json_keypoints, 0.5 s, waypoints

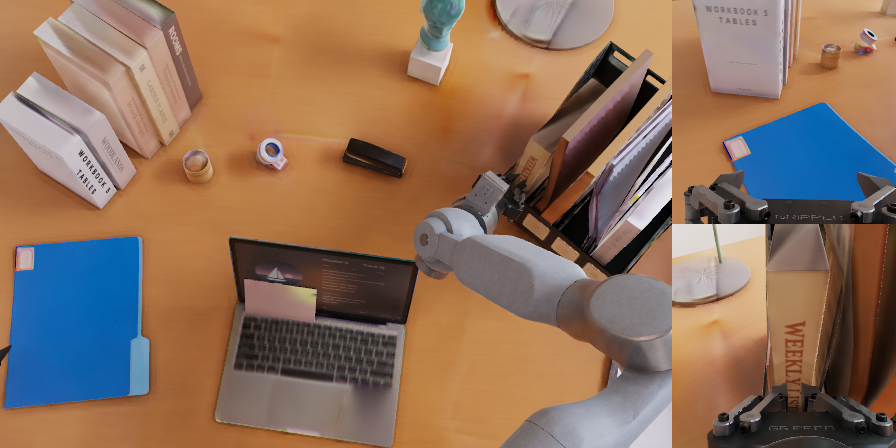R 641 -408 126, 64 -51 -57, -62 -78 0, 13. L 291 452 152, 73 -32 -60, -38 -92 3, 102. Camera 58 -128 1302, 37 3 -93, 8 -100 0
{"right": {"points": [564.3, -346.8, 194.1, 651.6, -395.4, 125.6, 631.3, -420.9, 125.6]}, "left": {"points": [203.1, 490.4, 223.8, 267.8, 395.6, 153.5, 314.0, 508.2, 149.7]}}

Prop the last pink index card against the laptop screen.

{"right": {"points": [573.3, -354.3, 194.6, 660.4, -403.3, 126.2, 640.2, -428.5, 126.1]}}
